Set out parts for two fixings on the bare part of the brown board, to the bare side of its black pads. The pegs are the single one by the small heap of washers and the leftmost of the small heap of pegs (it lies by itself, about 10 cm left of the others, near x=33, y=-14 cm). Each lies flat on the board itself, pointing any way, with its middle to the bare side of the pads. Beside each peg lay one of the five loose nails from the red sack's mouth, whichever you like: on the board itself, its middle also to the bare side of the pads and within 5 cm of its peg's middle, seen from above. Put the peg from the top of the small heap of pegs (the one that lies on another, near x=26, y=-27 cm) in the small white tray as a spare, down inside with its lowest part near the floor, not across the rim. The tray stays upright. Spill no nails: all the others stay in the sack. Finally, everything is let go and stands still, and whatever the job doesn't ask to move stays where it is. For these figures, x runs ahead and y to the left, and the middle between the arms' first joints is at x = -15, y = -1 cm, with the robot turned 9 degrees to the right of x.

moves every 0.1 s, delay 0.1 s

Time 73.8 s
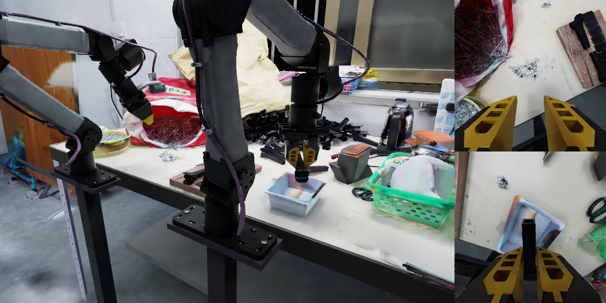C520 R543565403503600502599498489013 L442553464543587524550499414035

R505523503500497499490
R505523503500497499490
R503523501499497500490
R501523500499497501490
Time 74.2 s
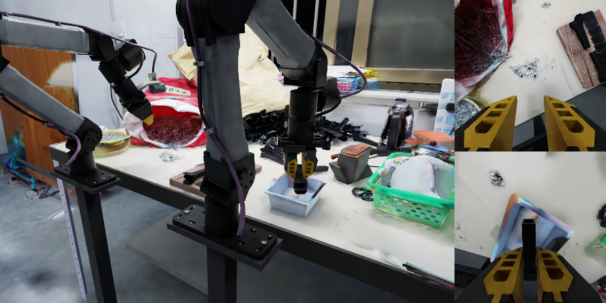C520 R542573403503600502599497489013 L442553464543587524550499414035

R500521499498497501490
R499519498498497502490
R498515497498497502490
R498512497498497502490
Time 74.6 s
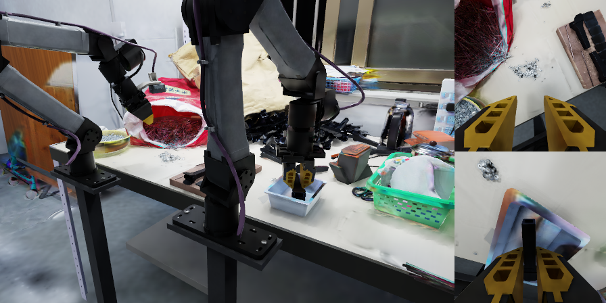C520 R542578402502600501599498489013 L442553464543587524550499414035

R498509498498496502490
R498507498498496502490
R499506499498496502490
R498506498498496502490
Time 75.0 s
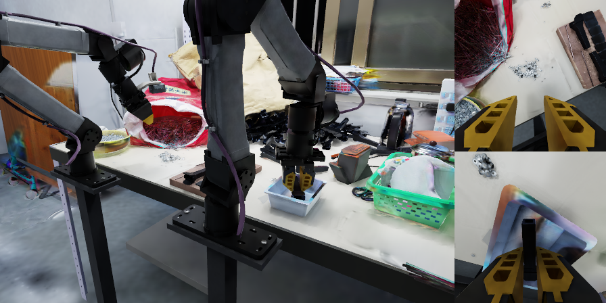C520 R542579402502600501599498489013 L442553464543587524550499414035

R498506498498496502490
R498505498498496502490
R499504498498497501490
R499502499
hold
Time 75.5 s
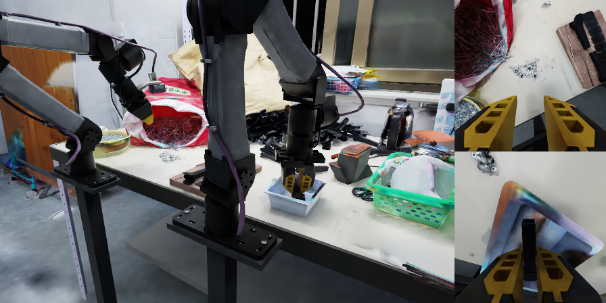C520 R541581402500600500600500491013 L442553464543587524550499414035

hold
hold
R500501500500500500515
R500500500500500500515
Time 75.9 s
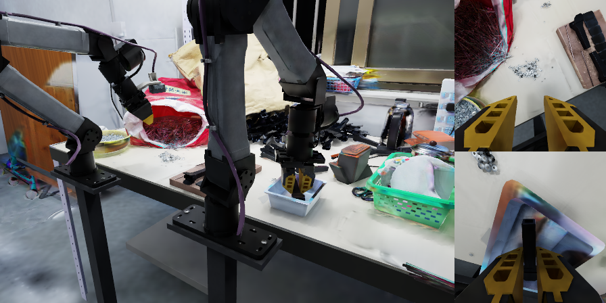C520 R541581402500600500600500492014 L442553464543587524550499414035

R500500500500500500513
hold
hold
hold
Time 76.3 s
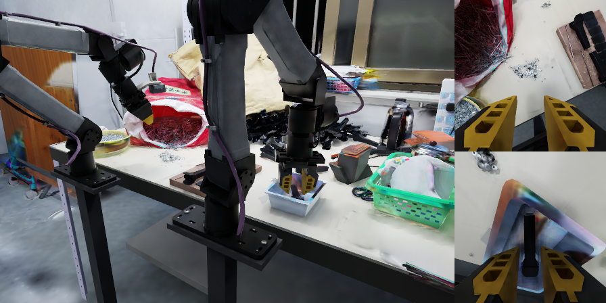C520 R541581402500600500600500492027 L442553464543587524550499414035

R501494500
R502487501
R502480501
R502472502
R495459496498500503500
R487448489496500505500
R484438484496499505514
